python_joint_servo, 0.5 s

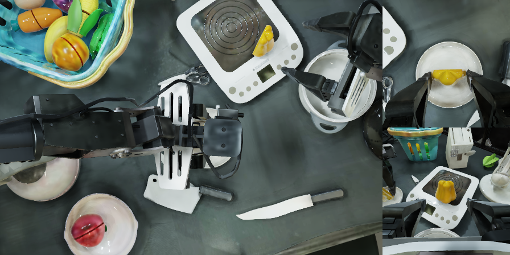R joints 40 -6 63 -79 63 144, -2 -182 92, 59 65 -48, 75 -67 0, 67. L joints -9 20 21 -11 20 17, -86 -12 25, -15 -48 -86, -95 30 -1, 46. Camera -108 5 730, 6 0 -100, -28 -96 -2
right.servo_j([0.704, -0.108, 1.098, -1.384, 1.095, 2.509])
right.gripper.move(0.067)
left.servo_j([-0.153, 0.342, 0.370, -0.186, 0.345, 0.299])
left.gripper.move(0.046)

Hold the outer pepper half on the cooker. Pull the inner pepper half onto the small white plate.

right.gripper.move(0.068)
left.servo_j([-0.153, 0.354, 0.373, -0.200, 0.320, 0.314])
left.gripper.move(0.001)
